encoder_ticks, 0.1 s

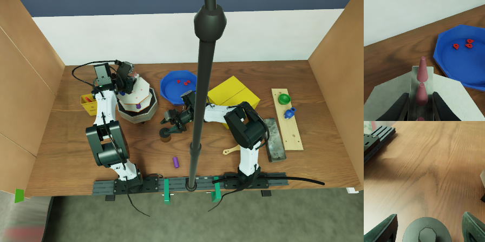R joints 38 109 60 -2 -59 -46, 247 113 114, -27 86 -44, 96 29 -1, 55. L joints 12 91 72 -22 35 27, 447 256 235, 73 -39 -56, -49 -87 -2, 20. Camera -189 46 992, 47 -1 -88, -4 -100 0
2484,3285,2734,2026,1373,1525,55,2186,3081,2865,1800,2446,2357,20

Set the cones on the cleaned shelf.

2484,3285,2734,2026,1373,1525,56,2179,3109,2861,1809,2418,2341,15
